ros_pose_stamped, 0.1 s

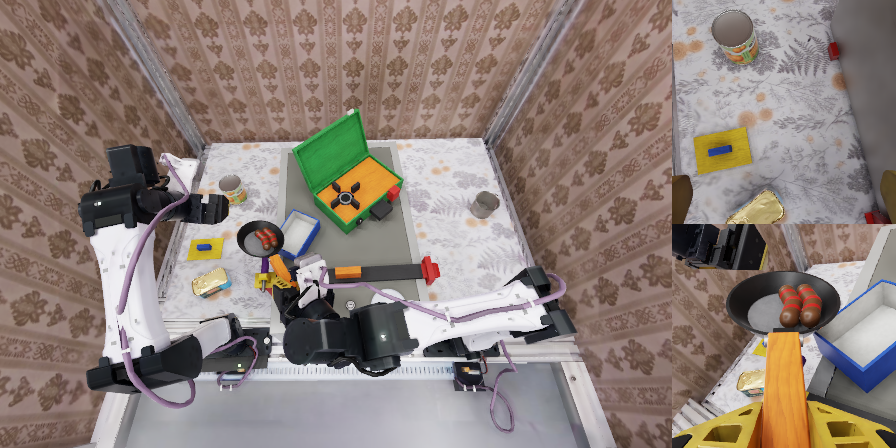R 74 115 317, 73 62 -31, 51 -78 -36, 19. L 259 330 304, 57 -8 -82, -13 -99 1, 93. Camera -108 3 845, 50 3 -87, 0 -100 -3
right_pose: {position: {x: 0.0736, y: 0.1153, z: 0.3168}, orientation: {x: -0.798, y: -0.128, z: -0.503, w: 0.305}}
right_gripper: {position: 0.0194}
left_pose: {position: {x: 0.2589, y: 0.3296, z: 0.3042}, orientation: {x: 0.951, y: -0.063, z: 0.301, w: 0.024}}
left_gripper: {position: 0.0930}

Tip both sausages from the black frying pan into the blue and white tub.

right_pose: {position: {x: 0.0737, y: 0.1145, z: 0.3148}, orientation: {x: -0.800, y: -0.132, z: -0.503, w: 0.298}}
right_gripper: {position: 0.0000}
left_pose: {position: {x: 0.2589, y: 0.3296, z: 0.3041}, orientation: {x: 0.951, y: -0.063, z: 0.301, w: 0.024}}
